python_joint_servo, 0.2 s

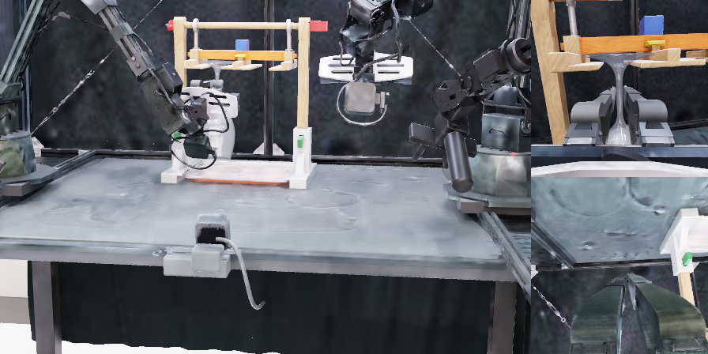R joints 35 -6 28 -31 95 -47, -32 -223 180, 65 -4 -76, 5 100 -1, 0. L joints -3 28 29 101 98 36, 190 81 201, 97 -14 22, -13 -99 -5, 9. Camera -1398 -212 321, 97 12 -19, 12 -99 1
right.servo_j([0.612, -0.105, 0.490, -0.547, 1.650, -0.812])
right.gripper.move(0.000)
left.servo_j([-0.047, 0.489, 0.508, 1.754, 1.703, 0.630])
left.gripper.move(0.009)

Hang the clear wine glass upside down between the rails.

left.servo_j([-0.022, 0.489, 0.506, 1.773, 1.693, 0.617])
left.gripper.move(0.000)
